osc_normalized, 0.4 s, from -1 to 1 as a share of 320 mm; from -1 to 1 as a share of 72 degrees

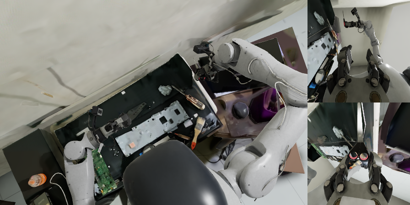R 402 -396 119, 10 36 -93, -18 -91 -37, 58. L 382 7 218, 7 -99 9, -1 9 100, 41. Camera 172 -7 1251, 20 -11 -97, -49 -87 0

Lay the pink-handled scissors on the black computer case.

[-0.140, 0.670, 0.119, 0.493, -0.026, 0.174, 0.31, 0.000, 0.000, 0.000, 0.000, 0.000, 0.000, 0.34]
